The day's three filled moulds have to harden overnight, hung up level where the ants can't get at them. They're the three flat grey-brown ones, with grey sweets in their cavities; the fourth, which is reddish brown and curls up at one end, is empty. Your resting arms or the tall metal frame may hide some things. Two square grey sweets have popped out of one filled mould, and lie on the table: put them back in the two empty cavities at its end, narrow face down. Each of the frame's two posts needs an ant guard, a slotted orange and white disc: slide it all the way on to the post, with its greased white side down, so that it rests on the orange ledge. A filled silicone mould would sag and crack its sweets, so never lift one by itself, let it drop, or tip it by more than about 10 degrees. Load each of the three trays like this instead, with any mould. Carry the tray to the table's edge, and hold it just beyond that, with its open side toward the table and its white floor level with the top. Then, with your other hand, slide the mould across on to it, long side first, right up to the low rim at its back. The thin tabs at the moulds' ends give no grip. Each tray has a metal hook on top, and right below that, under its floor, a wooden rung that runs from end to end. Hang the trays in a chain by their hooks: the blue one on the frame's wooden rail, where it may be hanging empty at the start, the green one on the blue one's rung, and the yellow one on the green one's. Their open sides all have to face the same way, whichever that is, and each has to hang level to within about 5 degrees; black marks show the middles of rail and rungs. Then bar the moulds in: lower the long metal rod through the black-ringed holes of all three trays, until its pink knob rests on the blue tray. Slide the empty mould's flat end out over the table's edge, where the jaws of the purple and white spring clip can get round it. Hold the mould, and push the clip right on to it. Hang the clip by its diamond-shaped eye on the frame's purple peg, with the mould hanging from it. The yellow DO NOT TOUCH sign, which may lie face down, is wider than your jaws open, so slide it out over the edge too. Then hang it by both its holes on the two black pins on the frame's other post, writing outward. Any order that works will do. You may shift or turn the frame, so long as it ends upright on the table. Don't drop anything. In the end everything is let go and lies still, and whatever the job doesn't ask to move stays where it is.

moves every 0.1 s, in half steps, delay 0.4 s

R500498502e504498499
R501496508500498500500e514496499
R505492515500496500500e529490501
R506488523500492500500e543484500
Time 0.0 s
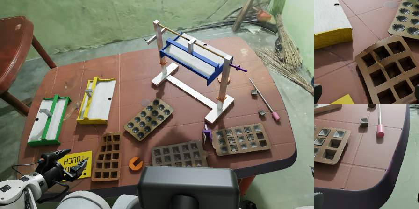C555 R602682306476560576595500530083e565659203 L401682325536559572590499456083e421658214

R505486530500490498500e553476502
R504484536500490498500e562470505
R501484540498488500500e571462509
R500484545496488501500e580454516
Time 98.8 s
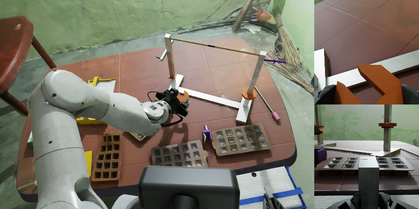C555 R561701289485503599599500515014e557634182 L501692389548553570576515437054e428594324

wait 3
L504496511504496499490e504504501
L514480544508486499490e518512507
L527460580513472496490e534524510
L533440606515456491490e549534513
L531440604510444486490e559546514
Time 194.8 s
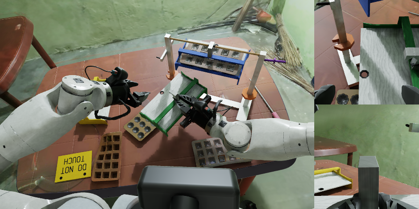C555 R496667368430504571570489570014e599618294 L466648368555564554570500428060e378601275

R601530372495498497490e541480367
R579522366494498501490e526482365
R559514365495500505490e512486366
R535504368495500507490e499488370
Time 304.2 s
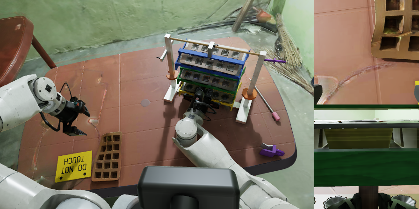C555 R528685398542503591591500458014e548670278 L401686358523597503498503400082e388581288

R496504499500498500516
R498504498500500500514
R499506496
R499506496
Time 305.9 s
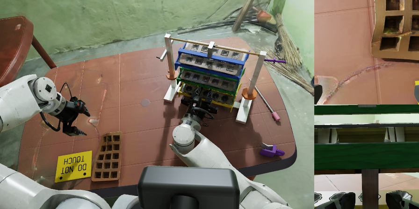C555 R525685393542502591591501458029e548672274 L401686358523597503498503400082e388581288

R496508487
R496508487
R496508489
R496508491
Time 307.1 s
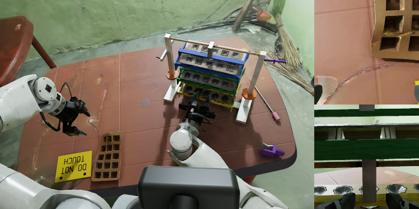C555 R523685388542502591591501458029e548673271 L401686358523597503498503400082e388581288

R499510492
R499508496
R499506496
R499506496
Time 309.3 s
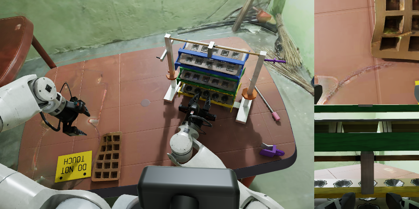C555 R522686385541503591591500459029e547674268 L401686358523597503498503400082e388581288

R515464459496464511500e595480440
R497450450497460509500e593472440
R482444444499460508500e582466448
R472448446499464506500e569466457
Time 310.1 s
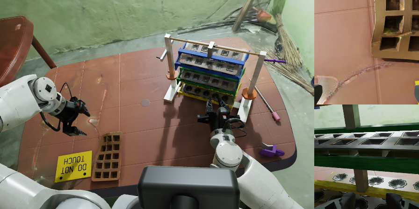C555 R528678372497513599599510502029e580669249 L401686358523597503498503400082e388581288

hold
hold
hold
R508508501498500498500e504498497
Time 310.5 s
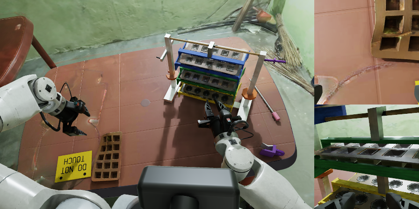C555 R525673367486513598598512513029e587665245 L401686358523597503498503400082e388581288

R531528502493500493500e510492488
R563556501486498488500e522482476
R597580497479498486500e534472463
R626592489474498482500e541462458
R647594479470498481500e545454455
R661586469468496481500e547446455
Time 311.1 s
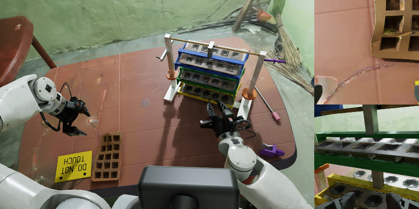C555 R529676367485516598599510513029e588663243 L401686358523597503498503400082e388581288

R663568460469496483500e547438459
R660548455471496487500e546434465
R646526455474494491500e542432474
R629506458474494492500e538436483
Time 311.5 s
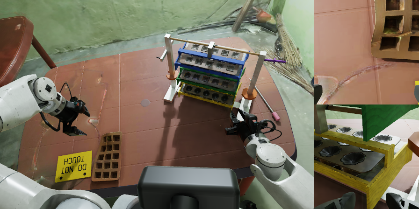C555 R550692365485533593599503515029e595657237 L401686358523597503498503400082e388581288

R604490467479494496500e531442490
R579480475486496499500e526450495
R556482482490496500500e518462499
R531488490494498499500e510478500
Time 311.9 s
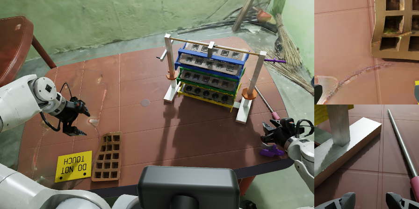C555 R583702355483555582598498522029e605643230 L401686358523597503498503400082e388581288

R513498496e504492501
R504502497
hold
hold
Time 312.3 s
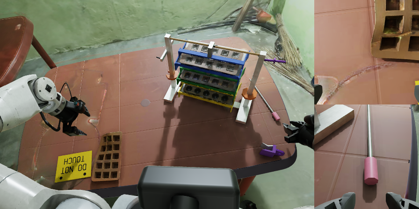C555 R597699351480563575597500525029e610634228 L401686358523597503498503400082e388581288

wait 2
R497508509500498500508
R495516517500498500508
R492520522500500500505
R492518524
R495510515
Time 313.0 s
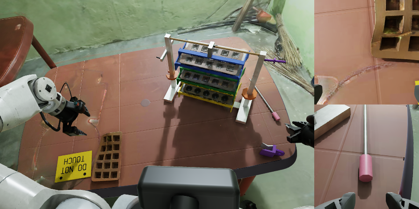C555 R598699351481564575597500525029e610633228 L401686358523597503498503400082e388581288

R496510513
R495514515
R493518516
R495514515
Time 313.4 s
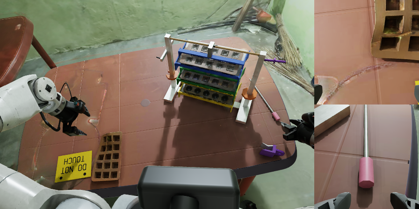C555 R597702355480563575597500525037e610635233 L401686358523597503498503400082e388581288

R494514513
R494512511
R494512509
R494510511
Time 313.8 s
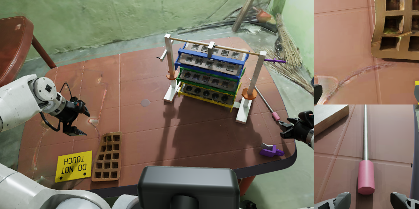C555 R596704357481563575597500525037e609638235 L401686358523597503498503400082e388581288

R494510509
R495508507
R495508507
R495508507
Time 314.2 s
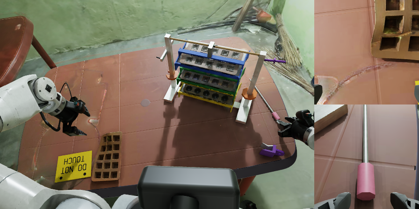C555 R596707360481563575597500525037e608641238 L401686358523597503498503400082e388581288

R495508505
R497506505
R497506505
R497506505
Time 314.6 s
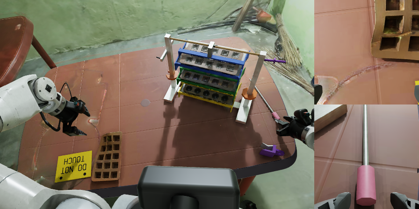C555 R595708362481563575597500525037e608642239 L401686358523597503498503400082e388581288

R495508505
R495508505
R495506505
R495506505
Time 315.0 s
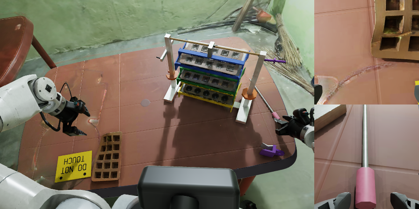C555 R595709363481563575597500525037e607643240 L401686358523597503498503400082e388581288

R495506505
R495508505
R496506503
R496504501
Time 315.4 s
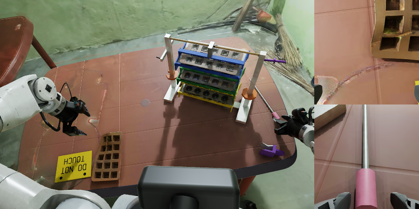C555 R595710364481563575597500525037e607644241 L401686358523597503498503400082e388581288

R496502501
R496502501
hold
R498504498
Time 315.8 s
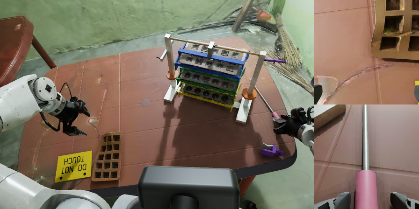C555 R594711365481563575597500525037e606645242 L401686358523597503498503400082e388581288

R498504498
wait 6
R500500500500500500463
R500500500500500500463
R500498500500500500477
R500498500500500500484
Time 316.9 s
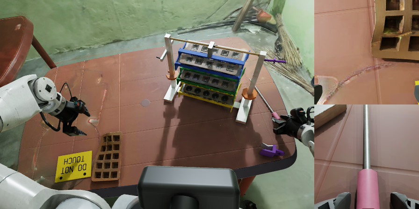C555 R594711365481564575597500525037e606645242 L401686358523597503498503400082e388581288

R500500500500500500484
R500500500500500500484
R500486500
R500474500
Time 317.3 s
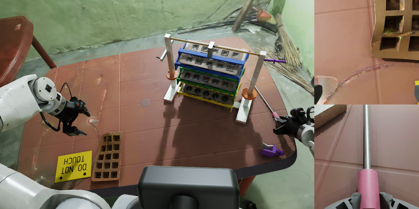C555 R594711365481564575597500525016e606645242 L401686358523597503498503400082e388581288

R500466502
R500466502
R500468502
R502468502
R502480500
R502492502
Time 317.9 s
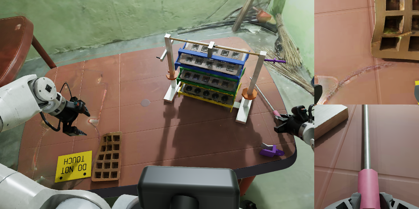C555 R594707365480564574597500525016e607644242 L401686358523597503498503400082e388581288

hold
hold
hold
hold
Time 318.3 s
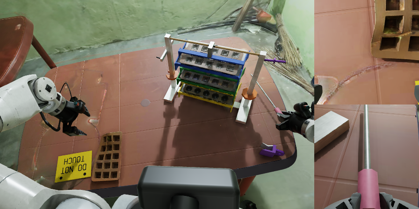C555 R594702365480564575597500525017e608642241 L401686358523597503498503400082e388581288

L517500505503500495500e498502498
L564496517507498480500e496512501
L623486530509494460500e493524505
L666470541510490441500e491536508
L684444548512486431500e489544504
L680414551513482425500e486546501
L660388550510478423500e487544496
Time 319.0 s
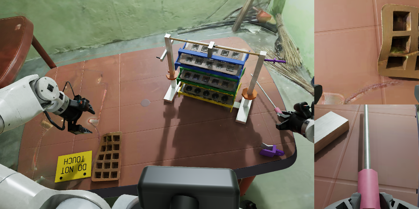C555 R594702365480564575597500525017e608642241 L410685361533594507500507400082e387583288

L625372550509476425500e486542492
L588368547506476434500e488538490
L554382539504478444500e490532488
L528408530502484457500e492524489
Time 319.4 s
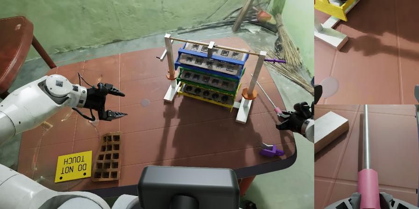C555 R594702365480564575597500525017e608642241 L447670372574565520517511402082e385591289

L511446518501490473500e495514495
L501480508500496490500e497506496
hold
hold
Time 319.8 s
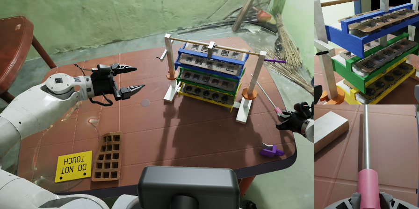C555 R594702365480564575597500525017e608642241 L464644381590525536537503407082e383598287

hold
hold
hold
hold
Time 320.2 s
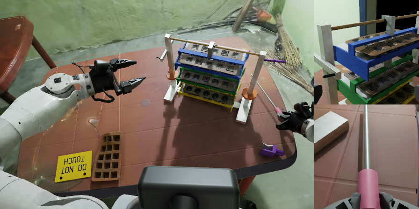C555 R594702365480564575597500525017e608641241 L465639383590518539539500408082e383600287

hold
R513460506510492488490e511480494
R526374522530474462490e532434486
R502306534545454445490e543400488
R470338526536454453490e532414496
R470432505514476479490e512462500
R489492498501494496490
R498502498
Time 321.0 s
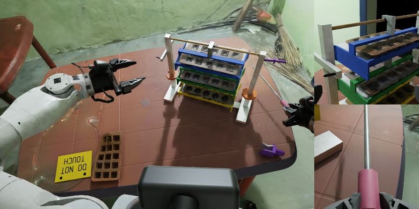C555 R597686368482556581591478536017e612635240 L465639383590518539540500408082e383600287

R496500499
hold
hold
hold
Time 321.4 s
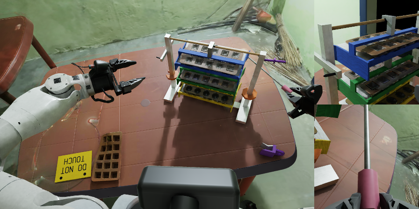C555 R594671370477550583580461545017e615625239 L465639383590518539540500408082e383600287

R503494504502498498490e500496500
R518476511506496487490e505484505
R537448524513492471490e510464510
R547418534521488458490e513444516
R547392544523482447490e514428522
R536370550525474436490e512414530
R518348556528468428490e504402536
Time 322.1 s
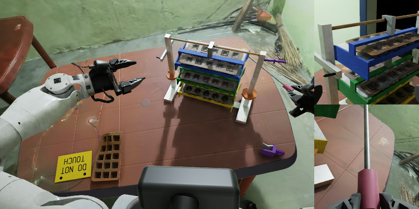C555 R596668371479549584576454546017e616622240 L465639383590518539540500408082e383600287

R490344557526462420490e498398543
R465340555525458416490e486390547
R432344553523454413490e475386551
R405356548518450411490e463388555
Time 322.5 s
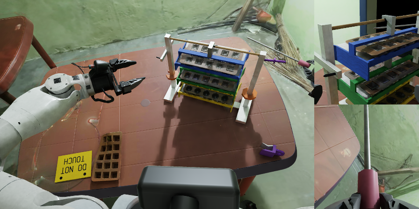C555 R604645381484542590542421544017e618607245 L465639383590518539540500408082e383600287

R384378542512448410490e452394558
R372400535510450411490e442402559
R367422526507454415490e433412557
R367442518504456420490e428422552
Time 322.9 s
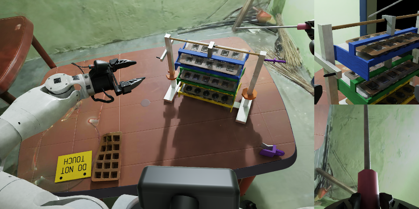C555 R594613392479538590473409531017e614585255 L465639383590518539540500408082e383600287

R374458513503460426490e427434548
R386470511504466434490e430446541
R401480506504472444490e437458534
R421488502502478455490e446470528
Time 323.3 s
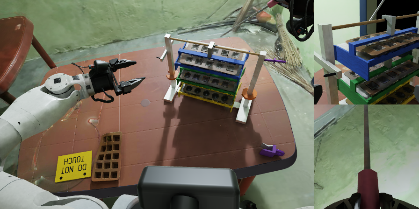C555 R567594398474548584416445506017e602565266 L465639383590518539540500408082e383600287

R443492502500486467490e459480522
R468496502501492482490e476488513
R488498502501498492490e491496504
hold
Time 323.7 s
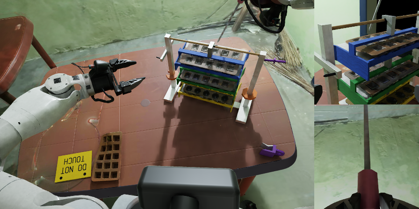C555 R545589399479557580402488483017e589555274 L465639383590518539540500408082e383600287

hold
hold
hold
hold
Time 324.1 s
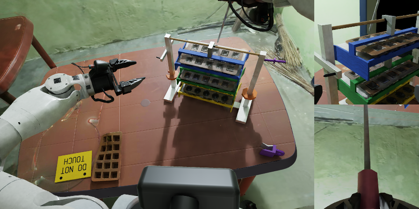C555 R539588400482559579402500478017e584552277 L465639383590518539540500408082e383600287

hold
R500506500
R498512500
R498516500
R500516502
R502512502
R502512502
R502512502
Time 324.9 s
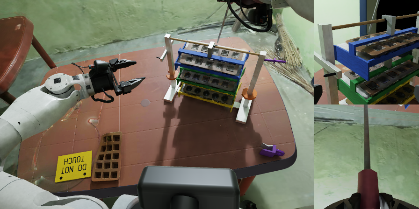C555 R539589400483559579402500478017e584552277 L465639383590518539540500408082e383600287

R502510502
R504508501
R504508501
R502510502
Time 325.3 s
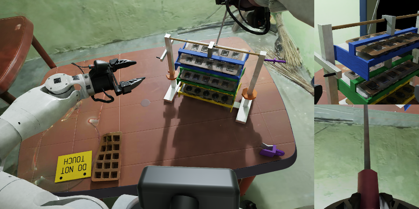C555 R538591400483559579402500478017e584553278 L465639383590518539540500408082e383600287

R502510502
R502510502
R502510502
R502512502
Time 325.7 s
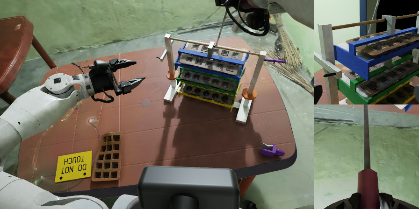C555 R538592400483559579402500478017e584553278 L465639383590518539540500408082e383600287

R502512502
R502510502
R502510502
R502510502
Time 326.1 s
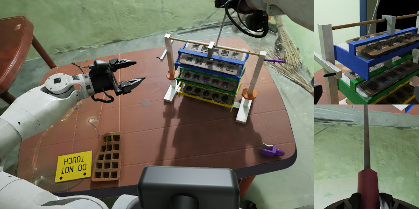C555 R538594401483559579402500478017e584553279 L465639383590518539540500408082e383600287

R502510502
R502506502
R502504500
R502504500
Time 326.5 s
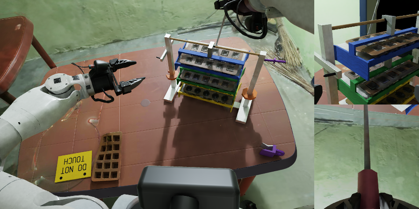C555 R538595401483559579402500478017e584554279 L465639383590518539540500408082e383600287

R502504500
R504502499
R504502499
R502502500
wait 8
R500506510494500501490
R498512521490500500490
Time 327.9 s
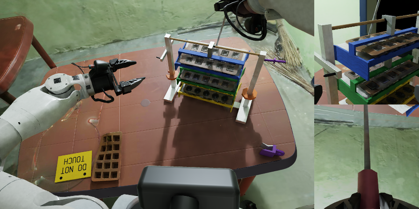C555 R538596401483559579402500478017e584554280 L465639383590518539540500408082e383600287

R495514527489500498490
R491514526489498498490
R491514526487500498490
R494510521491500497490
R493512520491500497490
R493518520490500500490
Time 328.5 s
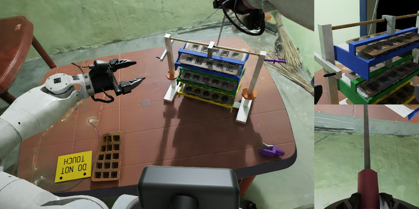C555 R538598405483564575402500478017e581554284 L465639383590518539540500408082e383600287

R494522521489500498490
R494520521489500498490
R494518521489500498490
R495520517492500499490
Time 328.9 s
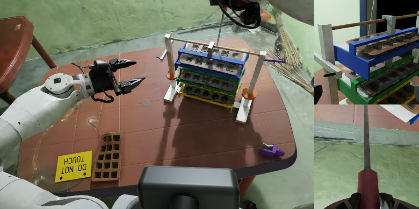C555 R537601409485570570402500478017e575555290 L465639383590518539540500408082e383600287

R494522513494500499490
R494522509e474502513
R496518509496498499490e474500511
R501514508495500497490
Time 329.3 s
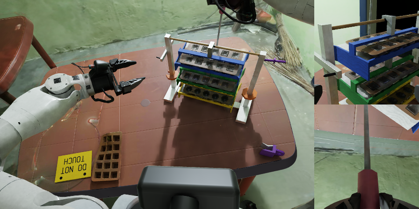C555 R536605413486575565402500478017e570558295 L465639383590518539540500408082e383600287

R501514508496500499490
R497516507494500501490
R499514506
R497512505498500498490
